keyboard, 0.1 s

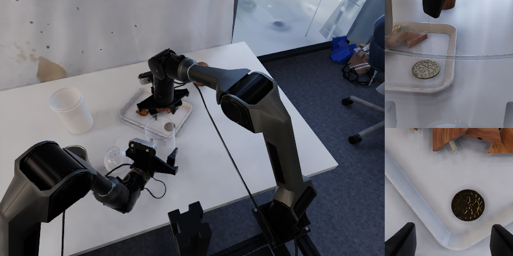R -93 625 521, -10 99 10, 90 4 44, 55. L -94 665 411, 36 34 87, 92 1 -39, 82. Camera 718, 0 81 59, 100 0 0

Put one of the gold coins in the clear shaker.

R> f3 w1 x1 L> x9
